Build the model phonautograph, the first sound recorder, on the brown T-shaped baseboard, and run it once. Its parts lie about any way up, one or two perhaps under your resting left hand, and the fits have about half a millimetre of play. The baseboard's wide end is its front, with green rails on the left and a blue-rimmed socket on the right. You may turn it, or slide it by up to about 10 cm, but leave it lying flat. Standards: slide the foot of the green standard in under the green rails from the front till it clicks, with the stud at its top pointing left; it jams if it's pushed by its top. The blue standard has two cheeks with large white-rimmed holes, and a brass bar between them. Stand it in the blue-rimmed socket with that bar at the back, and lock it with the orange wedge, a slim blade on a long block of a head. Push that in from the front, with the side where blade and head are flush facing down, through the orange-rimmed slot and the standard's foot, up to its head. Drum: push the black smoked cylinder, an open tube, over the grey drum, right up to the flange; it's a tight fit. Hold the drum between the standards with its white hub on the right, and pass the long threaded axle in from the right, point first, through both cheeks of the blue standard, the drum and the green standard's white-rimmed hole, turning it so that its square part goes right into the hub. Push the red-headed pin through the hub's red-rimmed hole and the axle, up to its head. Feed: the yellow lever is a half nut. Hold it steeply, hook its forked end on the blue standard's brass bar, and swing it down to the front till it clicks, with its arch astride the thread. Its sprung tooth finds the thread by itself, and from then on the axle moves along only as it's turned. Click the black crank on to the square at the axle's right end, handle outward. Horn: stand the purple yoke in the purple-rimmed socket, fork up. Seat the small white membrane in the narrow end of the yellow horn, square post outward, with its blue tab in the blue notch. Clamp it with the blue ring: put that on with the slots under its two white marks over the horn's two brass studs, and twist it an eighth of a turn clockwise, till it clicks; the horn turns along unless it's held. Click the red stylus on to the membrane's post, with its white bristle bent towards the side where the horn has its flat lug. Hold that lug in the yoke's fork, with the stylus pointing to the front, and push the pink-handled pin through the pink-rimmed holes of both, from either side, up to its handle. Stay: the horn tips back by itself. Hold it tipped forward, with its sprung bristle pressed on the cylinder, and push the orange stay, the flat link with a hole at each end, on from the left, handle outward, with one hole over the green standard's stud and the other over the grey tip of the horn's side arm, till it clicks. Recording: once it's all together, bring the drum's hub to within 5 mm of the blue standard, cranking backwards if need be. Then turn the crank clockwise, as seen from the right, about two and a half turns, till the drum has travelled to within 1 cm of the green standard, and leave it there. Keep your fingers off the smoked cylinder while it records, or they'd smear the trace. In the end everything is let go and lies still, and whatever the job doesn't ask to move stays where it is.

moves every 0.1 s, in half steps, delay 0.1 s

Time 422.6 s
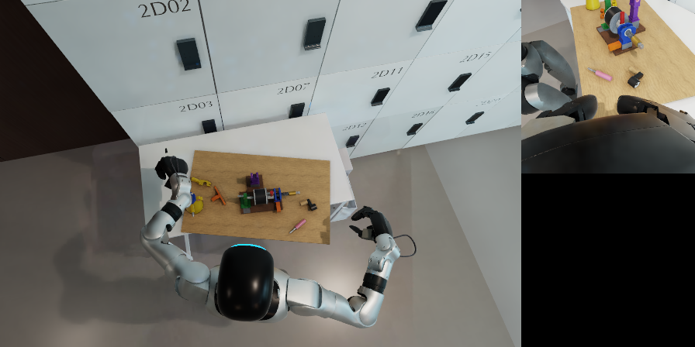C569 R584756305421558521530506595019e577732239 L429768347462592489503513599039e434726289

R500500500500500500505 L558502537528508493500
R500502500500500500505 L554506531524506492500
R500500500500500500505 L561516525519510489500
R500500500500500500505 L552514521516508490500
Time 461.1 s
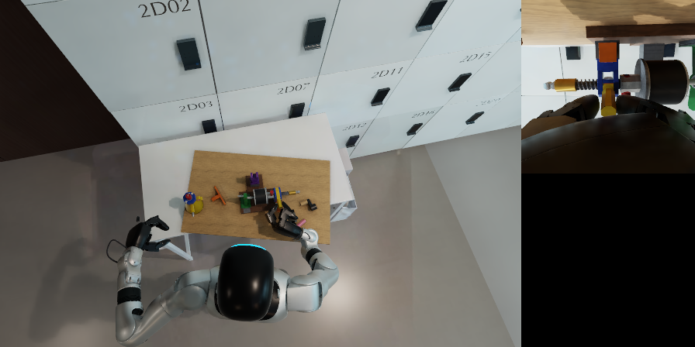C569 R525775326487511598401498487017e557752267 L432762296581557515484497599027e426724230

R499502497501498498509
R499502497501500498507
R498500499500500500506
R500500500500500500506
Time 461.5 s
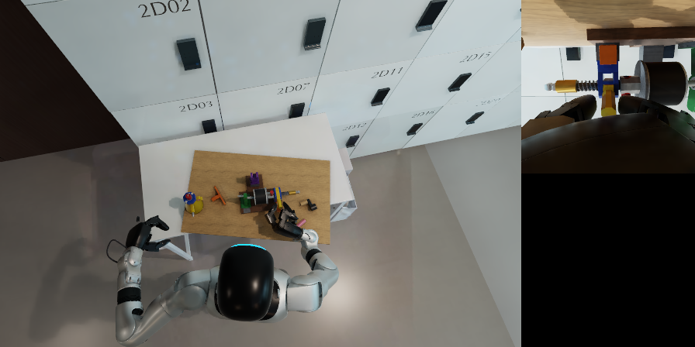C569 R525775326487511598401498487021e557752267 L432762296581557515484497599027e426724230

R498500499500498500506
R498500499500498500506
R500500500500500500505
R500500500500500500505
R500500500500500500505
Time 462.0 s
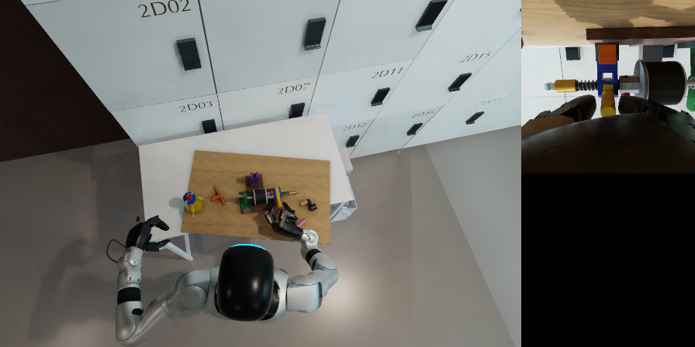C569 R525775326486511598401498486022e557752266 L432762296581557515484497599027e426724230

R500500500500500500505
R500500500500500500505
R503498479500500500505
R505496458500500500505
R507482445501498503505
R509470449501496507505
R531458468496504513505e548462488
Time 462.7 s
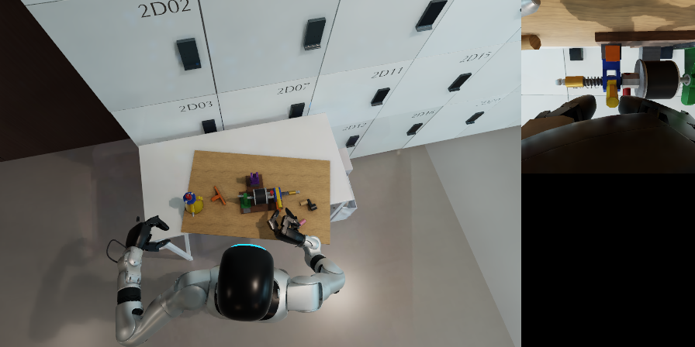C569 R528774319487512598401499487022e562750263 L432762296581557515484497599028e426724230

R549452486491514518505e549454491
R566458510483528521505
R568468524481534522505
R545482522484526514505
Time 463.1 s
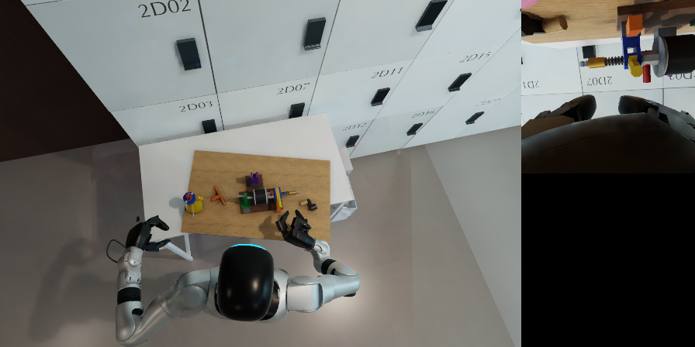C569 R536767317494517598401490496022e570743260 L432762296581557515484497599028e426724230

R549486528485528513505
R555488534483530512505
R571488541480538513508
R571490541480540514508
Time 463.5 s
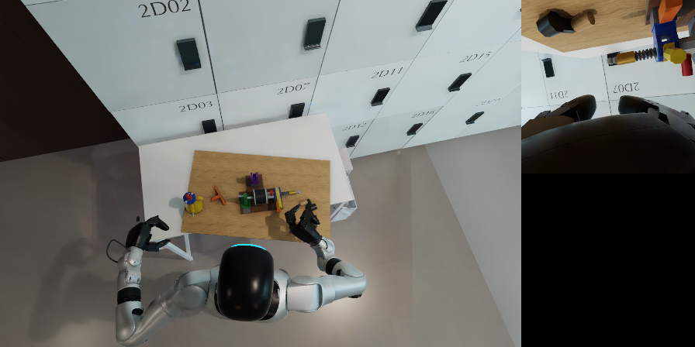C569 R545765322510528595402484515022e573738260 L432762296581557515484497599028e426724230

R568496538477540515512
R569498536477538515511
R566500533478538518514
R567500531478538518512
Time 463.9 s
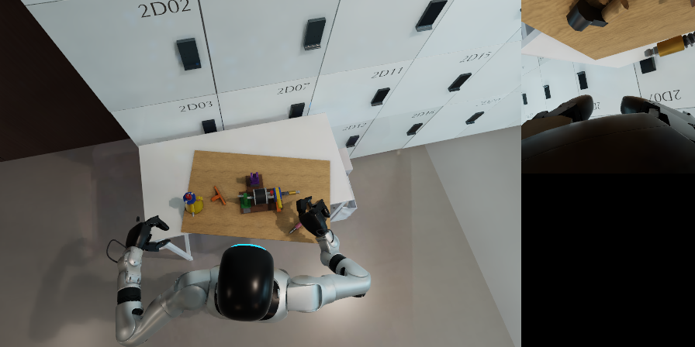C569 R557765328527543586410480538028e575735260 L432762296581557515484497599028e426724230

R565502527478536518514
R564504524478536518512
R558506522479536521514
R557506519478536523512
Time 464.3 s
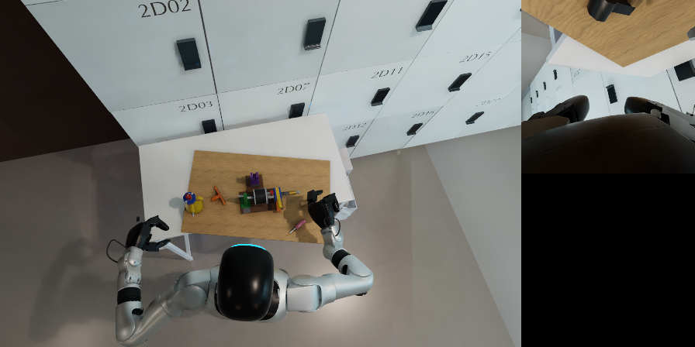C569 R567767332539558571422479559036e576732262 L432762296581557515484497599028e426724230

R553506515478534523514
R551508514478532523512
R544508510479530525514
R542508509478530527512
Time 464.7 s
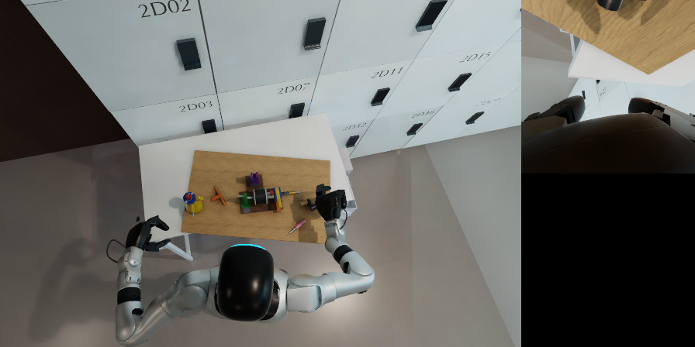C569 R574770334541574554438480575044e576731263 L432762296581557515484497599028e426724230

R536508509479530530515
R530508508479528530512
R523508507481526531512
R515508505482524533509
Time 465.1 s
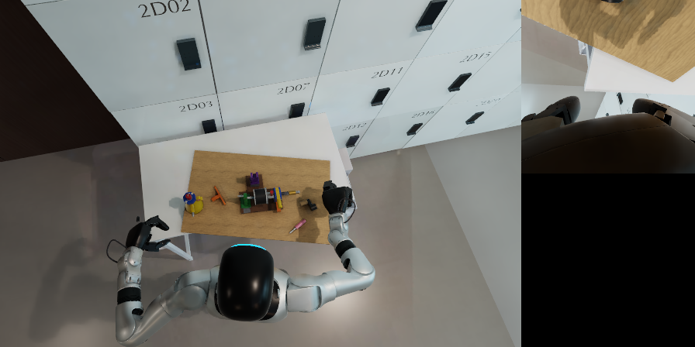C569 R579774334535587535454483587053e576729265 L432762296581557515484497599028e426724230

R509508504481522535508
R502508505482520538507
R495508506483516539506
R491506505484516541506
